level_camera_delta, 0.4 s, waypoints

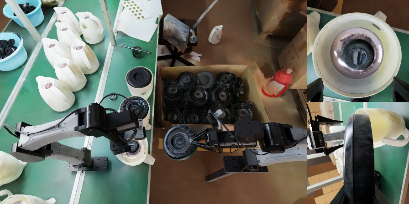R 136 624 187, -89 44 9, 44 90 -5, 23. L -123 689 210, 22 97 4, 19 0 -98, 76. Camera 950, -2 87 49, 100 2 0

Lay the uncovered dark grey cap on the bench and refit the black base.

R500500500500500500489 L511561500497501515492
